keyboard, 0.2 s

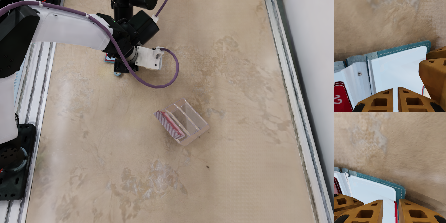R -108 737 542, -1 89 46, -10 46 -89, 13. L -129 735 588, -6 90 -43, -8 -43 -90, 0. Camera 753, 1 90 44, 100 -1 0

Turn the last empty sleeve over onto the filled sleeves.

R> a1 s1 i2 l1 x1 L> d1
